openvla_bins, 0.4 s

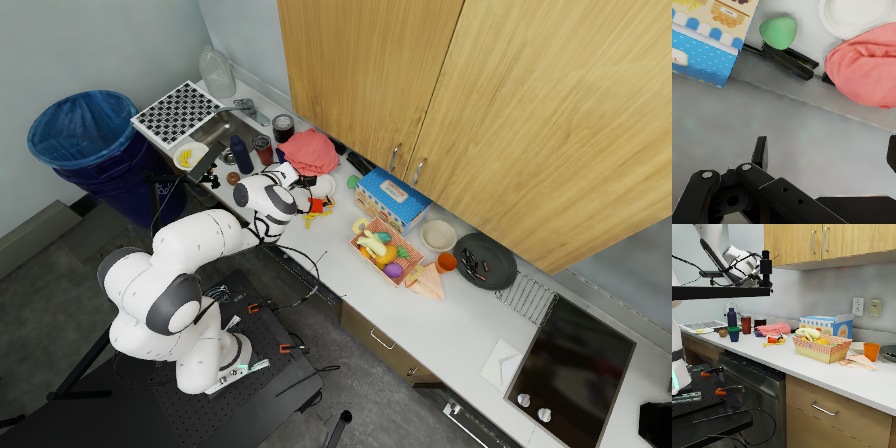R -113 -179 1158, 44 -27 86, -89 -24 38, 87. Camera 1277, 1 -46 -89

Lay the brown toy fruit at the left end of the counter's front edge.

103 142 152 120 114 117 255
